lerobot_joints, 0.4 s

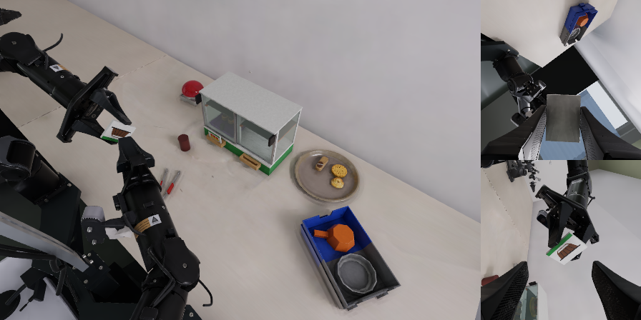R joints 25 47 -17 -54 -46 -29, 140 -60 332, 36 93 9, 18 -17 97, 74. L joints -35 67 -54 -66 49 -62, 166 4 346, 13 -90 -41, 80 -15 59, 39. Camera 44 -403 698, 48 40 -78, 65 -76 0
{"right_j1.pos": 25.3, "right_j2.pos": 47.3, "right_j3.pos": -17.0, "right_j4.pos": -54.1, "right_j5.pos": -45.6, "right_j6.pos": -29.3, "right_grip.pos": 75, "left_j1.pos": -34.8, "left_j2.pos": 66.9, "left_j3.pos": -54.0, "left_j4.pos": -66.0, "left_j5.pos": 49.2, "left_j6.pos": -62.4, "left_grip.pos": 39}

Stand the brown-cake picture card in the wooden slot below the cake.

{"right_j1.pos": 31.5, "right_j2.pos": 47.1, "right_j3.pos": -20.8, "right_j4.pos": -51.1, "right_j5.pos": -37.0, "right_j6.pos": -49.5, "right_grip.pos": 75, "left_j1.pos": -35.2, "left_j2.pos": 66.4, "left_j3.pos": -52.6, "left_j4.pos": -68.1, "left_j5.pos": 47.7, "left_j6.pos": -79.4, "left_grip.pos": 34}
